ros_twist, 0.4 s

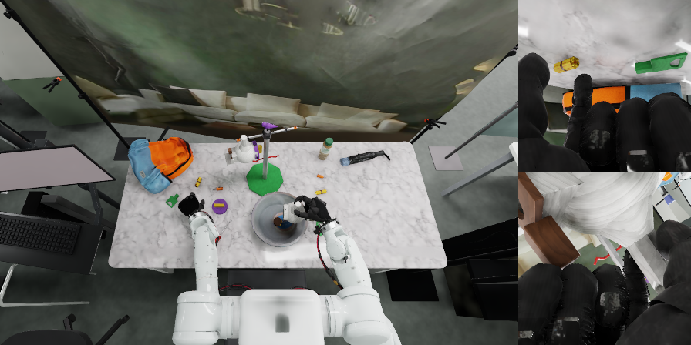R 390 -104 255, 5 94 -32, -100 5 -2, 20, tips -20 -149 180, -16 -169 173, -14 -128 91, -2 -131 77, 6 -133 70. L 494 353 64, 57 -31 -76, 48 88 0, 30, tips -35 143 196, -18 172 193, -29 126 96, -17 127 82, -2 122 75. Camera 47 55 1313, 43 -1 -90, -1 -100 0

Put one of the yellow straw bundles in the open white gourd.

right_twist: {linear: {x: 0.000, y: 0.000, z: 0.000}, angular: {x: 0.00, y: 0.00, z: 0.00}}
right_gripper: {position: 0.000}
right_thumb: {thumb_x: 0.000, thumb_y: 0.000, thumb_z: 0.000}
right_index: {index_x: 0.000, index_y: 0.000, index_z: 0.000}
right_middle: {middle_x: 0.000, middle_y: 0.000, middle_z: 0.000}
right_ring: {ring_x: 0.000, ring_y: 0.000, ring_z: 0.000}
right_little: {little_x: 0.000, little_y: 0.000, little_z: 0.000}
left_twist: {linear: {x: 0.167, y: 0.071, z: -0.010}, angular: {x: -0.07, y: -0.13, z: 0.27}}
left_gripper: {position: 0.034}
left_thumb: {thumb_x: 0.000, thumb_y: 0.000, thumb_z: 0.000}
left_index: {index_x: 0.000, index_y: 0.000, index_z: 0.000}
left_middle: {middle_x: 0.000, middle_y: 0.000, middle_z: 0.000}
left_ring: {ring_x: 0.000, ring_y: 0.000, ring_z: 0.000}
left_little: {little_x: 0.000, little_y: 0.000, little_z: 0.000}
